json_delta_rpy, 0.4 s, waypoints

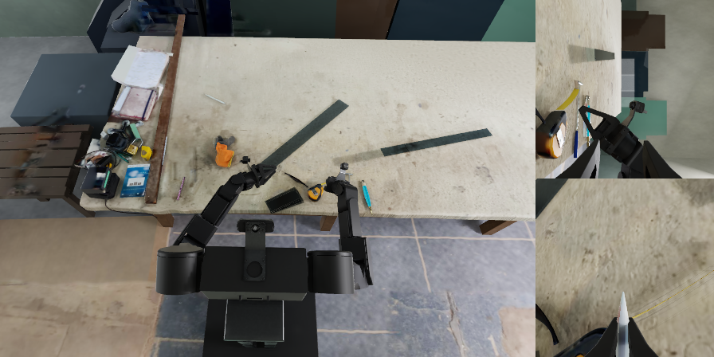R 501 -299 59, 67 28 -69, -1 -92 -39, 6. L 493 -48 164, 46 -88 -6, -2 -8 100, 29. Camera -190 -35 1278, 50 1 -87, 2 -100 0

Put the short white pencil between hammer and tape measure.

{"right": {"position": {"x": -6.5, "y": -27.6, "z": -18.5}, "rotation": {"roll": -17.0, "pitch": 1.4, "yaw": 2.9}, "grip": 0.01}, "left": {"grip": 0.30}}
